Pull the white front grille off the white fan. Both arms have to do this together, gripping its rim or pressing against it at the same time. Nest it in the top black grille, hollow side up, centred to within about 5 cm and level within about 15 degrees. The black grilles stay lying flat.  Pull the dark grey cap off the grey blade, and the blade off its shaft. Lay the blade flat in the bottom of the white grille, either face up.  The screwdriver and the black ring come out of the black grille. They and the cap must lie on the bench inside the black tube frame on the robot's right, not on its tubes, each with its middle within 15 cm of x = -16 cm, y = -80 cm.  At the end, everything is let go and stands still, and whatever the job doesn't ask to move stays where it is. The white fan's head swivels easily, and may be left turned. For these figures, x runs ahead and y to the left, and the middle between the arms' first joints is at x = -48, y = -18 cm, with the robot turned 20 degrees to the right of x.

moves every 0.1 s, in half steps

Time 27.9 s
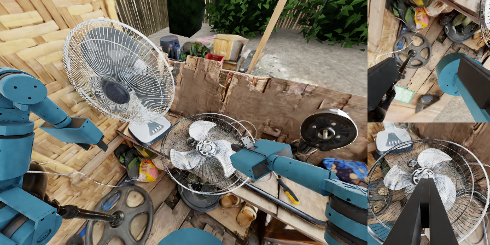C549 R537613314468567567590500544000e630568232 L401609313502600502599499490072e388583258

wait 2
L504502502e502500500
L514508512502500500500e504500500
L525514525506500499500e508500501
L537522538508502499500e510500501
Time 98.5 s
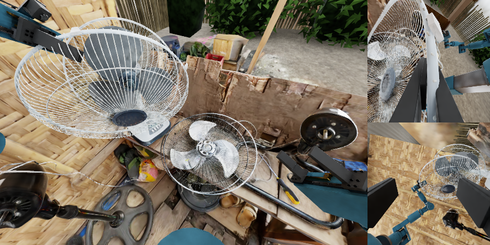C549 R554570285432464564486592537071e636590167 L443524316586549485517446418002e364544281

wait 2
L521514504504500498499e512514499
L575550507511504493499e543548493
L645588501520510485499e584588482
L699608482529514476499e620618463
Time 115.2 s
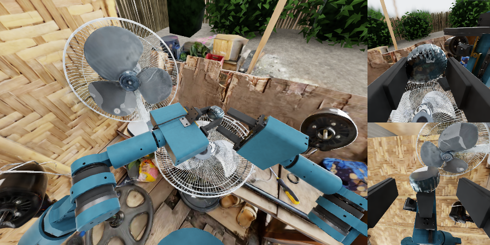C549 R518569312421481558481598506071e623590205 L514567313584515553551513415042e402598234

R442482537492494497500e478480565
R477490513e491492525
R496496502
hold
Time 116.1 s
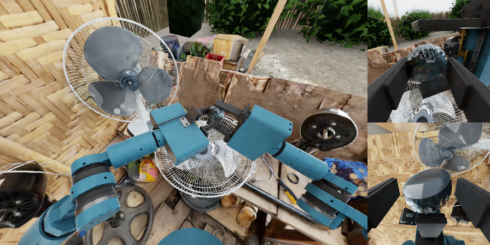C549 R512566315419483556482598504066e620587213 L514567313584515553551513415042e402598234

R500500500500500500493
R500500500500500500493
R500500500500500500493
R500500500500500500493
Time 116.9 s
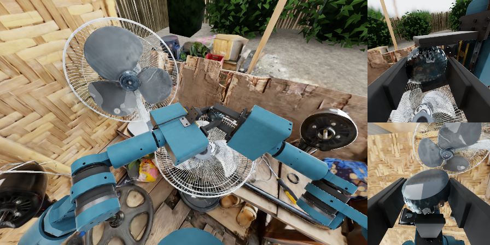C549 R512566316419483556482598503044e620587213 L514567313584515553551513415042e402598234

R500500500500500500493
R500500500500500500493
R500500500500500500493
R500500500500500500495
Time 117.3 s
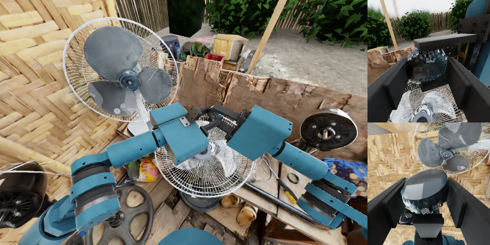C549 R512566316419483556482598503041e620587213 L514567313584515553551513415042e402598234

R498500500500500500495
R500500500500500500506
hold
hold
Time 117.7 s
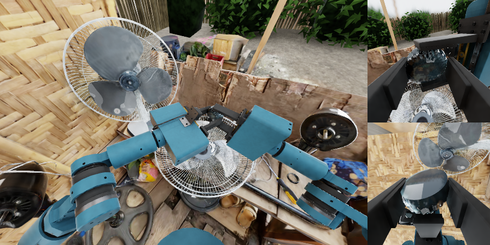C549 R512566316419483556482598503041e620587213 L514567313584515553551513415042e402598234

hold
L500500500500500500519
L500500500500500500519
L500500500500500500510
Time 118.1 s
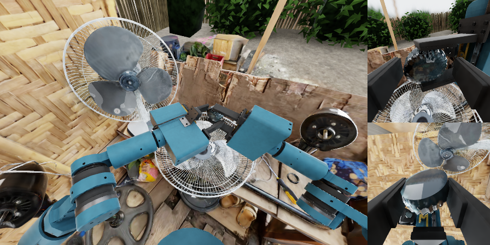C549 R512566316419483556482598503041e620587213 L514567313584515553551513415060e402598234

hold
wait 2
L489496493
L480492488
L478490486
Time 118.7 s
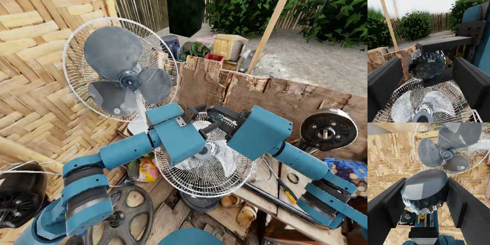C549 R512566316419483556482598503041e620587213 L512565312584514553551513415060e400599233

L478490486
L482492488
L485474510500500500495
L485456528500500500495
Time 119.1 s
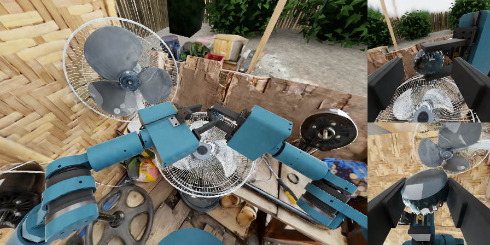C549 R512566316419483556482598503041e620587213 L508562312584515552551513415056e398598235

L486446536502500500491
L486448536502500500491e482466565
L492468521500500498491e485478540
L497490506500500500491
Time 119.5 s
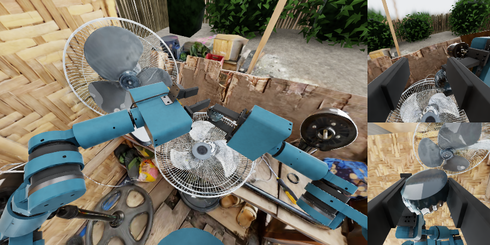C549 R512566316419483556482598503041e620587213 L506554318584514553551513415042e395593245

L500500500500500500491
L500500502500500500494
hold
hold
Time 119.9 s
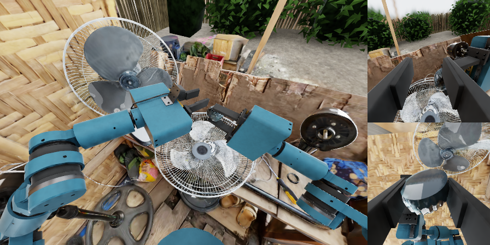C549 R512566316419483556482598503041e620588213 L506554317584515553551513415034e395593245

hold
R502506502502502498500e500502496
R515524508503508492500e500506486
R534550516506516481500e503512473
R553572520507522471500e503516459
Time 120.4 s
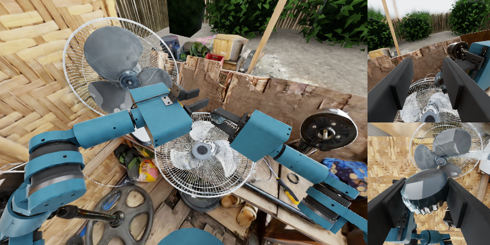C549 R517573318423489562492599508041e620589209 L506554317584515553551513415034e395593245

R571592520508528465500e504520447
R591614519509532455500e505522437
R610632511504532447500e508520429
R629642501503532441500e507520421
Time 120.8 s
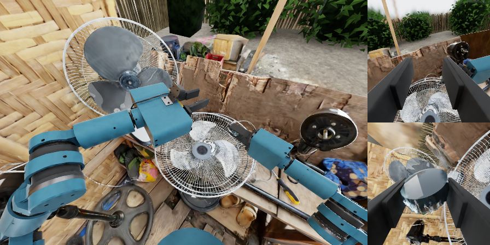C549 R538599322440511579531594511041e621594195 L506554317584515553551513415034e395593245

R643648485500532436500e504518413
R655650465494530432500e503514411
R665648448489524427500e505510411
R669638431485520427500e504504413
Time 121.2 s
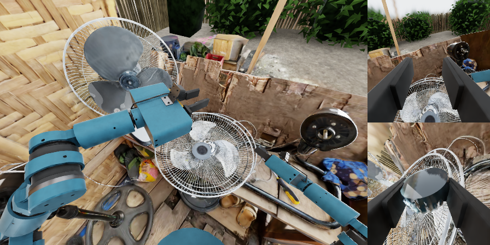C549 R573631314471539587577564497041e622597177 L506554317584515553551513415034e395593245

R665624418482518432500e504500415
R654606409478512438500e503496423
R646592404477510442500e503494427
R628572408480508450500e503492439
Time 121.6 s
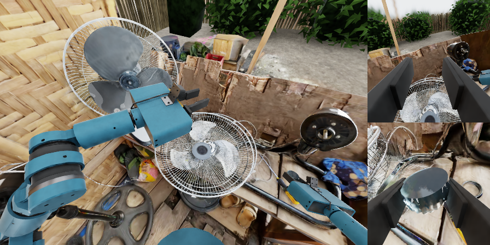C549 R606652295502558581596521482041e623596162 L506554317584515553551513415034e395593245

R603554419481504458500e502492449
R577536438484502470500e502494464
R542518465490502485500e500496480
R516508486495502495500e499498492
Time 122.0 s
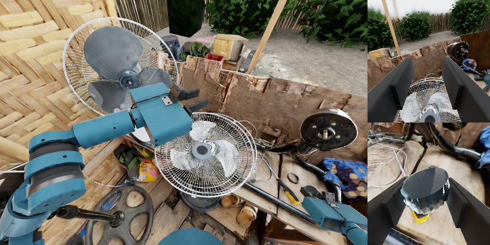C549 R620659284516564575598500479041e623595155 L506554317584515553551513415034e395593245

hold
hold
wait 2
R507506505e496502502
R522526515502500500500e491506511
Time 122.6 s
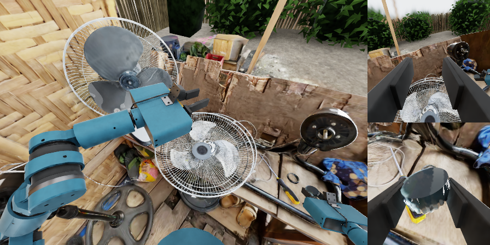C549 R622661285516564575598499480041e622595155 L506554317584515553551513415034e395593245

R537550524504502498500e485512522
R543566523e478514531
R536572518498500500500e478514533
R525564509e479512529
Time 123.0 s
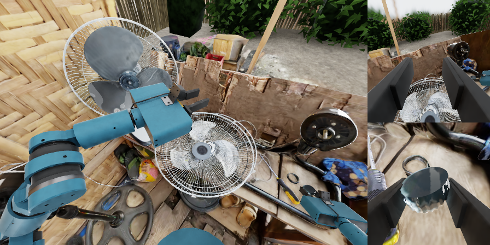C549 R630675288517564575598498480041e619598160 L506554317584515553551513415034e395593245

R515542504498500502500e486508518
R506518501e495502507
hold
hold
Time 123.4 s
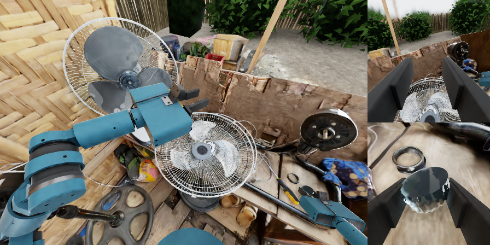C549 R631678289517565575598499479041e617599162 L506554317584515553551513415034e395593245

hold
hold
R498500500500500500518
R500500500500500500518
R500500500500500500510
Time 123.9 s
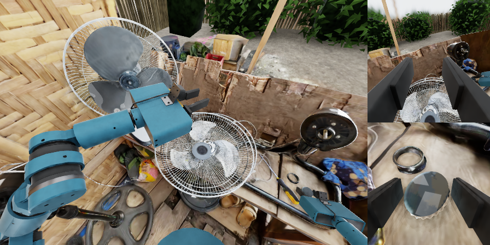C549 R631678289516565575598499479058e618598162 L506554317584515553551513415034e395593245

hold
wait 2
R498456500
R496412498500498500500
R471404493504490500500
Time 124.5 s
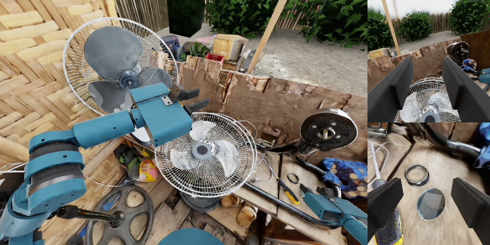C549 R630666290516564575598500480058e625595160 L506554317584515553551513415034e395593245

R446410490508486499500
R432414488510484499507
R430414488510482499507
R430414488508482499506
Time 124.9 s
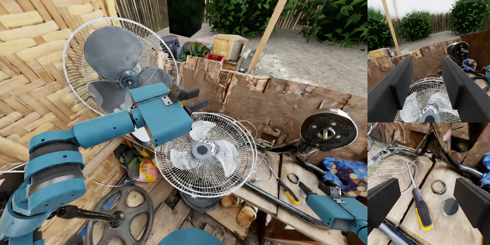C549 R615647288506558581600500492066e631591154 L506554317584515553551513415034e395593245

R432412490508482499500
R430412490510482501505
R430414488510482501500
R461452493504490500500
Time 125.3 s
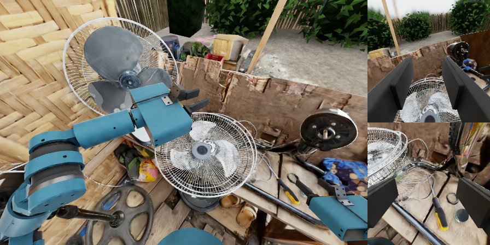C549 R601629286496553585600500505071e636588152 L506554317584515553551513415034e395593245

R490488497
hold
hold
hold
L497506510502498504500e502498504
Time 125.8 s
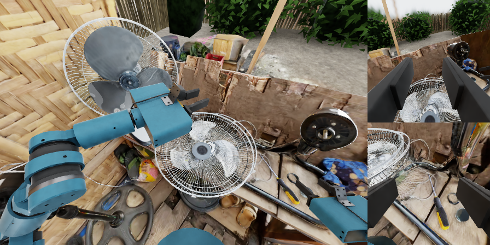C549 R600629285495553585600500505071e636587152 L506554318584515553551513415034e395592246

L489518546506494515500e506488519
L475534592510488531500e513472543
L455538630511482543500e520456562
L432538657510478551500e523442576
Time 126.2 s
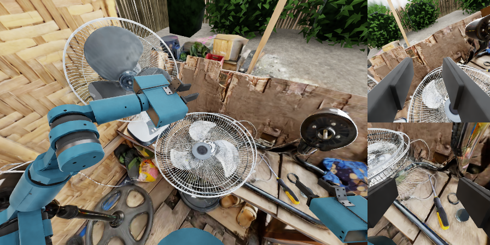C549 R600629285495553585600500505071e636587152 L498563340571532563553533422034e398585256

L408528670507476558500e526426583
L385516669501478560500e529412587
L373506648493482559500e528404583
L366490625487484556500e530394579
